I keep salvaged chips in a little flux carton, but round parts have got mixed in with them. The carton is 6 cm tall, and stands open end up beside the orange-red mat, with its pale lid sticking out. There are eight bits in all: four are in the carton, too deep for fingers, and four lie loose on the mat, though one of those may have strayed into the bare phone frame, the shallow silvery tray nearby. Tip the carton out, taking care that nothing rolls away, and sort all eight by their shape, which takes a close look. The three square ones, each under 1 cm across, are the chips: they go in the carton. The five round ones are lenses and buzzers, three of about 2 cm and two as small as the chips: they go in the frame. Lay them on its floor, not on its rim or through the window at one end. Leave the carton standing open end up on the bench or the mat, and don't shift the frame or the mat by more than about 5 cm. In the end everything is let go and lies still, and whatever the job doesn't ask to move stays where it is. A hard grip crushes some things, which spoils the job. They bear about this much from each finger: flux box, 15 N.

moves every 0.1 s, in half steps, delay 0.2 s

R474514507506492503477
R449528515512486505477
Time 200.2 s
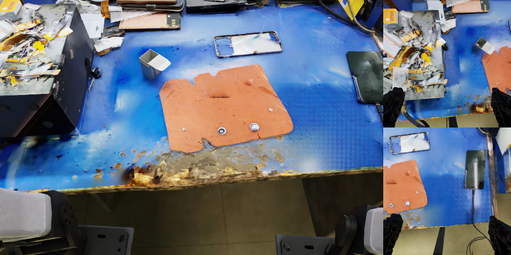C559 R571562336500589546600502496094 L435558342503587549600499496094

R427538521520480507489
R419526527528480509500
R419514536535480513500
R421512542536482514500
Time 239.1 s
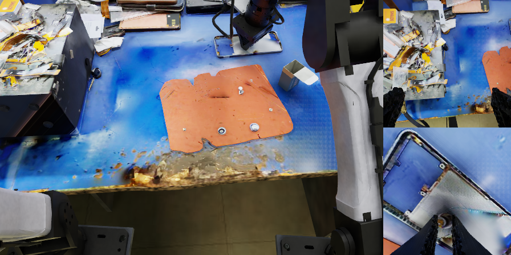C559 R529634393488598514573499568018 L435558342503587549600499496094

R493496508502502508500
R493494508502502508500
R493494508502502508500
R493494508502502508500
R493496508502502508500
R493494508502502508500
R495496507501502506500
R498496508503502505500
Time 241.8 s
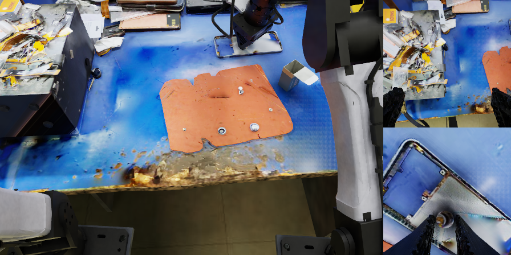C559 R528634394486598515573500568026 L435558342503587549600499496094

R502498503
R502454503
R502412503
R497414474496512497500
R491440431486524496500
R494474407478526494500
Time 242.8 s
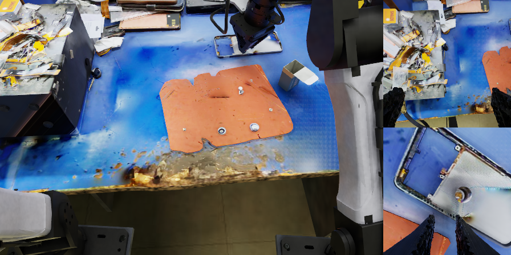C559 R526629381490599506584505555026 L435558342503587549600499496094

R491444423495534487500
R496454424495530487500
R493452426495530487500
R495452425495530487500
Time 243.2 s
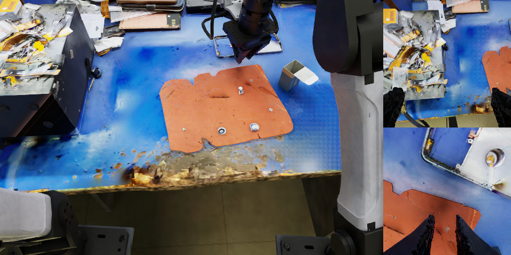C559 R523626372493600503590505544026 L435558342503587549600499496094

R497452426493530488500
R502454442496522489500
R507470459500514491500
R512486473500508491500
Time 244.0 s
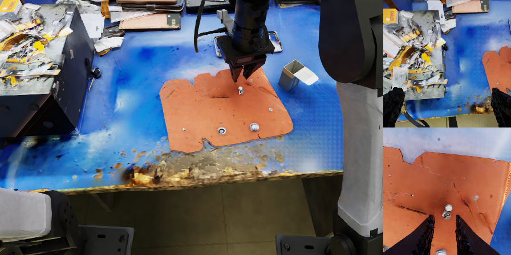C559 R521628360498600496596503528026 L435558342503587549600499496094

R504492503509500495500
R504494503509498495500
R503494501508498493500
R503488501506498494500
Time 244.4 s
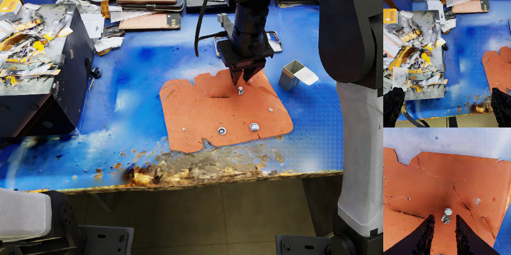C559 R521630360498600496596503527026 L435558342503587549600499496094

R504484503506498494500
R504484500506498494500
R504484500506498494500
R503484498506498494500
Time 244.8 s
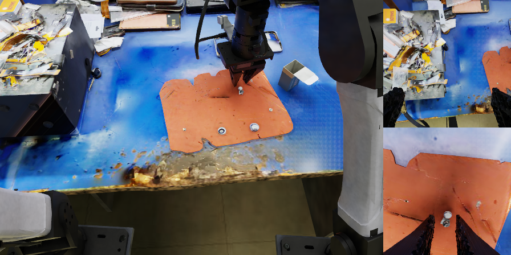C559 R521631360498600497596503527026 L435558342503587549600499496094

R503484498506498494500
R503482498506498494500
R503480498506498494500
R503480498506498494500
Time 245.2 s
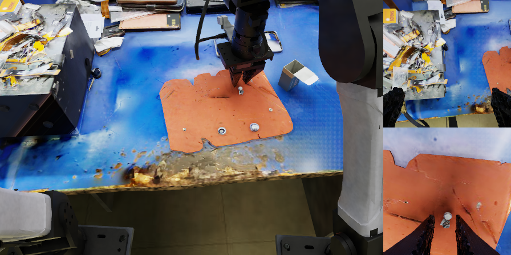C559 R521631360497600497596503527026 L435558342503587549600499496094

R503480498506498494500
R503480498504498495500
R503478501505498497500
R503478501505498497500
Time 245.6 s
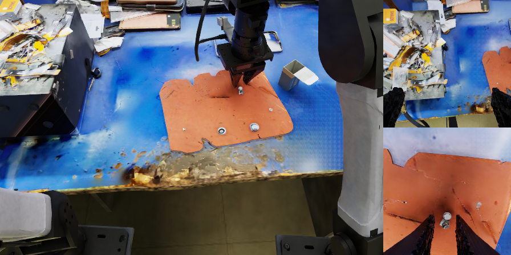C559 R522631360498600497596502528026 L435558342503587549600499496094

R503478501505498497500
R503478501505498497500
R502478499505498497500
R500478500
R500480500
R501484497
R502486499
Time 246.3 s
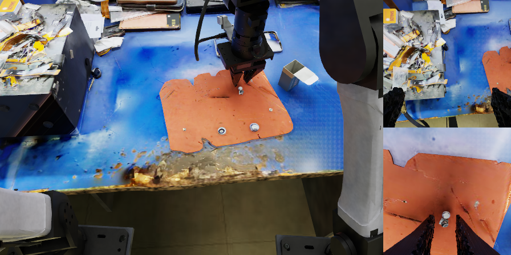C559 R522630360499600499596501528026 L435558342503587549600499496094

R501486497
R501486497
R501486497
R501486497
R501486497
R501488497
R501492497
R502498495
R502502495
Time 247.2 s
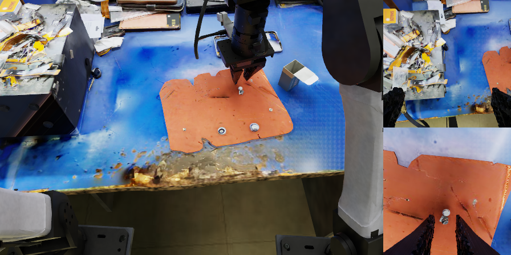C559 R522628361499600501596501528026 L435558342503587549600499496094

R502502495
R503510494497510499500
R504518491497522499500
R504524491497530499500
R502518499500526500500
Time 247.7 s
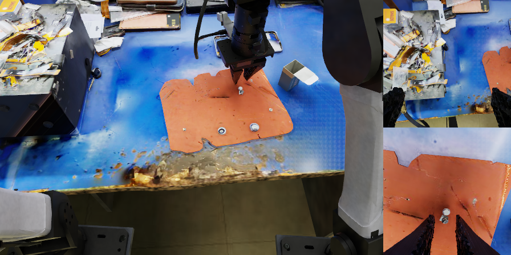C559 R522629359500600499597500525026 L435558342503587549600499496094

R498518508503518501500
R497520511505510502500
R499524510503506501500
R498526508
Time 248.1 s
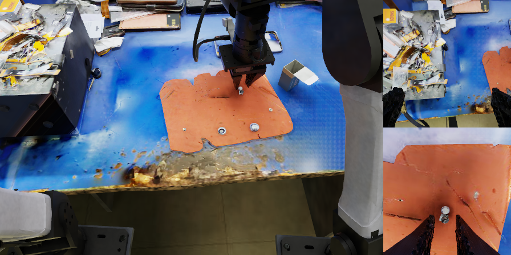C559 R523632358500600498599500516026 L435558342503587549600499496094

R497526511
R498532508
R498532505
R499528507
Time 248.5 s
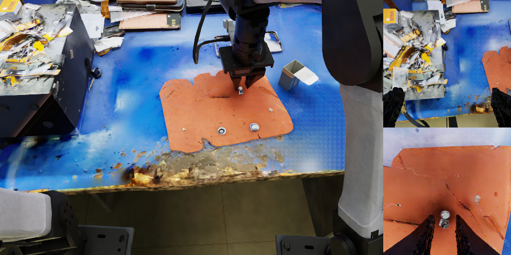C559 R523633358500600499599500515026 L435558342503587549600499496094

R498524508
R498524505
R500524504
R500524504
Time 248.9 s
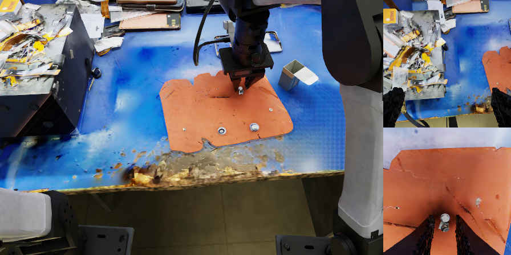C559 R522633359500600500599500515026 L435558342503587549600499496094

R500524504
R499524503
R499524503
R499524503
R499524503
R499524503
R501524502
R502522499
R501520497
R501516497
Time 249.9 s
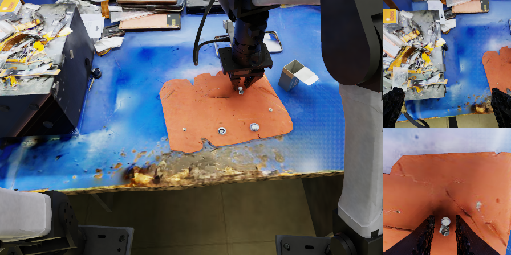C559 R522634360500600501599500515026 L435558342503587549600499496094

R501516497
R503516496
R501516497
R501516497
R501516497
R501516497
R501516497
R501516497
R501516497
R503512496497500499495
R503508496497500499495
R502508495497500499493
R502508495496500500493
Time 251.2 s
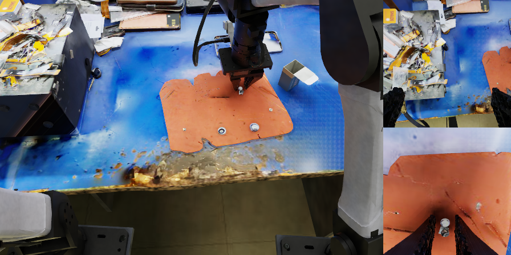C559 R522634360500600501599500515022 L435558342503587549600499496094

R502506495496500500493
R501500497497500499493
R501500497497500499494
R501500497497500499495
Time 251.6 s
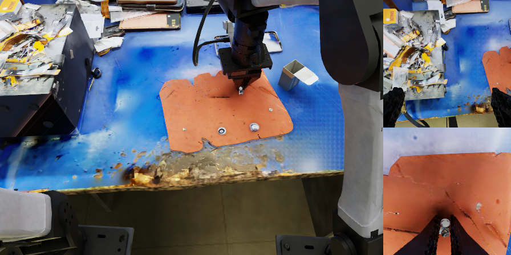C559 R522634360500600501599500515012 L435558342503587549600499496094

R503500496497500499495
R503500496497500499495
R503454496497500499495
R503406496497500499506
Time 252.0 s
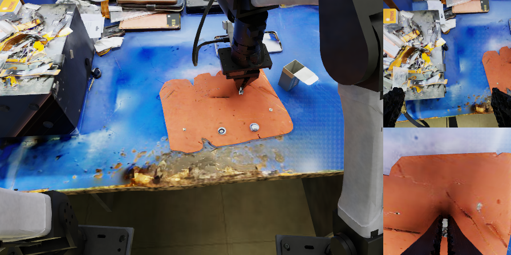C559 R522634360500600501599500515008 L435558342503587549600499496094

R514410524503500501500
R526428550508500502500
R534458545507500501500
R546478554506498499500
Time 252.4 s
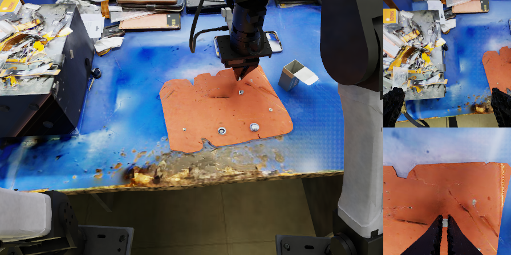C559 R521626364498600505599501514008 L435558342503587549600499496094

R549488562508496498500
R540488560509494500500
R540482567512494500500
R539478577516494500500
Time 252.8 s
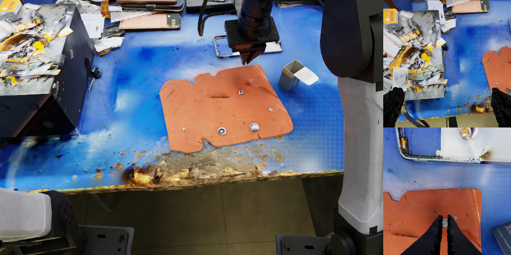C559 R527626374498600508599500512008 L435558342503587549600499496094

R535478574516494500500
R538480575516494500500
R537480573517494502500
R534480573517492502500
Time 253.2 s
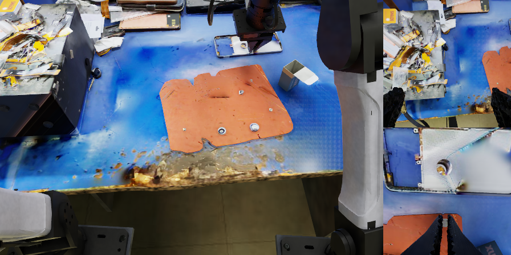C559 R531626385498599515599500512008 L435558342503587549600499496094

R529480552514494501500
R518492536512494500500
R508500523510494501500
R505508520507494501500
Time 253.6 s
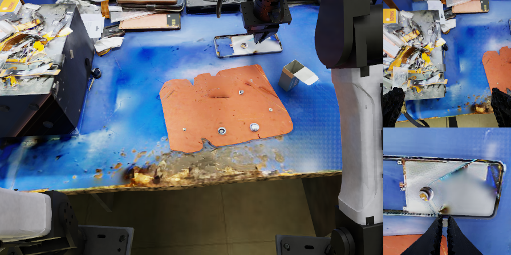C559 R535627391498598518599500512008 L435558342503587549600499496094

R506514515505494502500
R507518512504494500500
R508516509504494500500
R507512512505494502500
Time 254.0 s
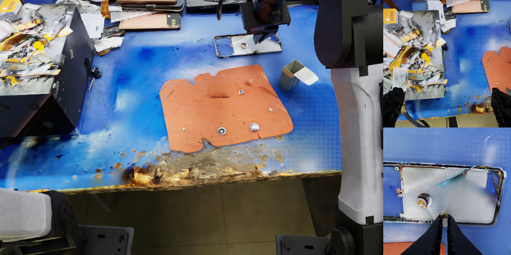C559 R535630392498598519599500512008 L435558342503587549600499496094

R507510512505494502500
R507508512505494502500
R506504510505496502500
R506500510505496502500
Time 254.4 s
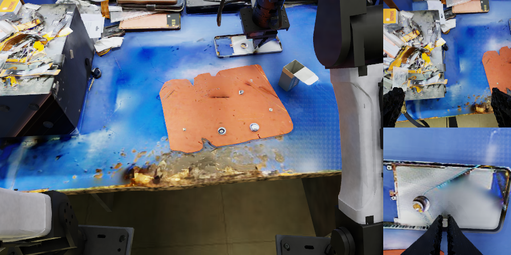C559 R535632392498598519599500513008 L435558342503587549600499496094

R506496510505496502500
R506492510505496502500
R506492510504496500500
R507492508
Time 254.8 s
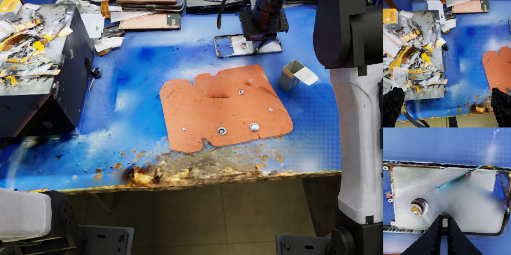C559 R535633392498598520599500513008 L435558342503587549600499496094

R507492508
R508492509
R508492509503496501500
R508492509
R507492508503496501500
R506488510505496502500
R506486510505496502500
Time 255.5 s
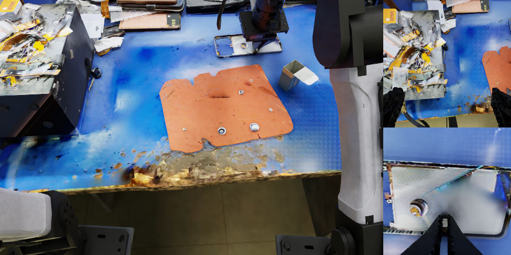C559 R535634392498598519599500513008 L435558342503587549600499496094

R506488510505496502500
R506488510505496502500
R506488510505496502500
R506488510505496502500
R508488509505496502500
R507488508
R506488506
R505488504
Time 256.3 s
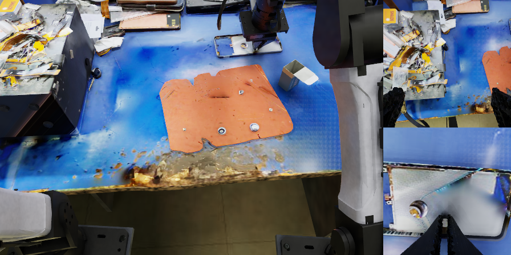C559 R535634393498598520599500514008 L435558342503587549600499496094

R505488504
R505488504
R505488504
R505488504
R505488504503498501514
R505488504503498501513
R505488504503498501508
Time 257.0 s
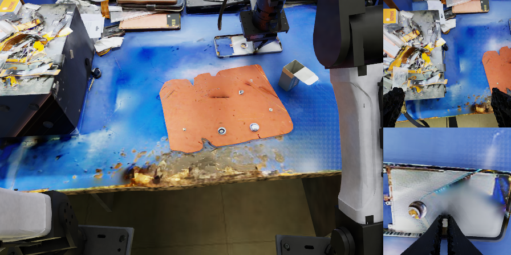C559 R535634393498598520599499514013 L435558342503587549600499496094

R505488504
R505488504
R502488503
R502446503
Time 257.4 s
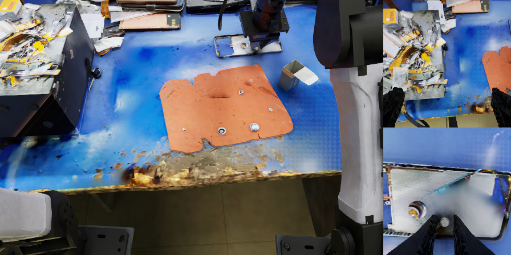C559 R535634393498598520599499515021 L435558342503587549600499496094

R499404503
R488404475498504501500
R479424438491508500500
R476456408482510501500
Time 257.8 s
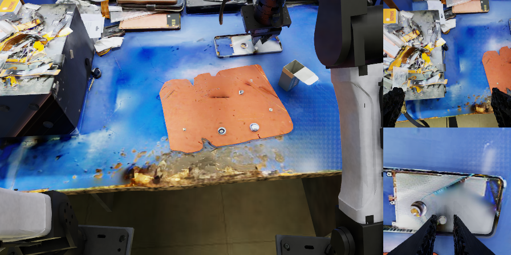C559 R535626395497597523599499515021 L435558342503587549600499496094

R470462398479514500500
R461460398484516500500
R462458404486518499500
R466456402486518499500
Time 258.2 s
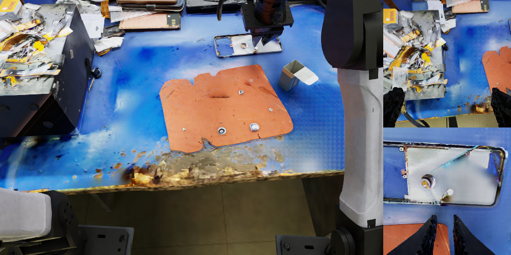C559 R533625383498599515599500511021 L435558342503587549600499496094

R469456405486520499500
R474462405486520499500
R472464401485520497500
R473464403486520499500
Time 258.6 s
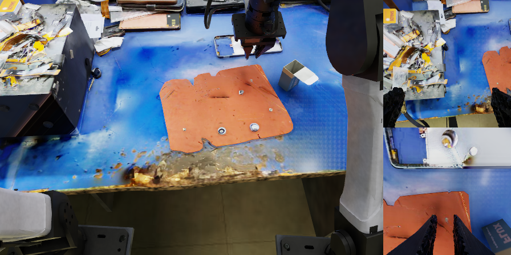C559 R528623371499600508600501506021 L435558342503587549600499496094

R474464409486518499500
R481466426487516498500
R488482447490514499500
R495498462493510499500
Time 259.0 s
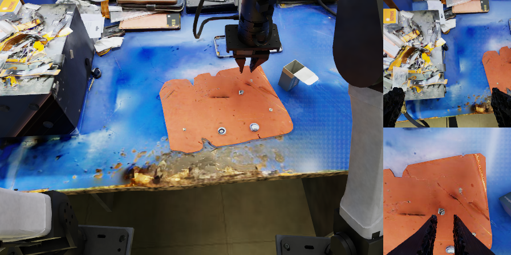C559 R524621360500600503600500500021 L435558342503587549600499496094

R498506467493508499500
R494504478497506502500
R491500489502506503500
R489502492502506503500
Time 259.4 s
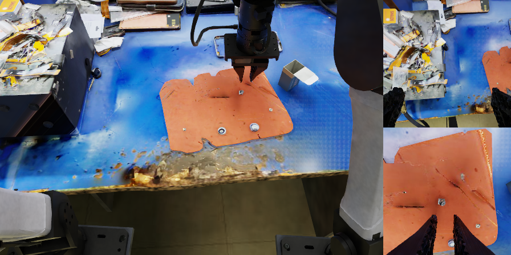C559 R524625356502600499600498497021 L435558342503587549600499496094

R490502494502506503500
R488500495504504503500
R490504494
R491500491
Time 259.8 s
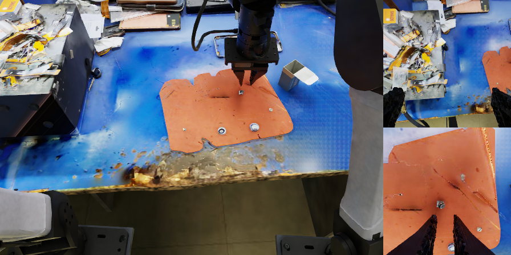C559 R524627356501600499600498497021 L435558342503587549600499496094

R489494492
R489490492
R491490491
R490490490
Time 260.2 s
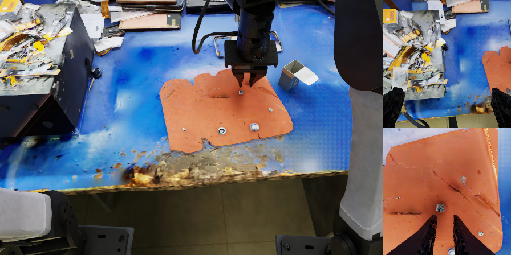C559 R524628357501600500600499497021 L435558342503587549600499496094

R490490490
R490490490
R490490490
R490490490
R490490490
R490490490
R491490489
R495490491
R499490494
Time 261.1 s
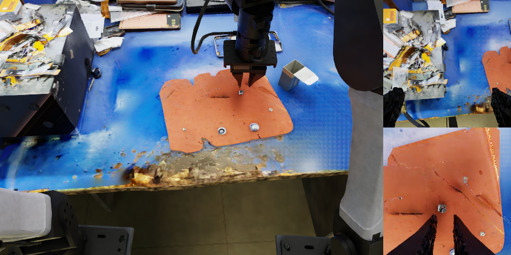C559 R523628356501600500600499496021 L435558342503587549600499496094

R500488496
R500488496
R500488496
R500488496
R500488496
R500490496
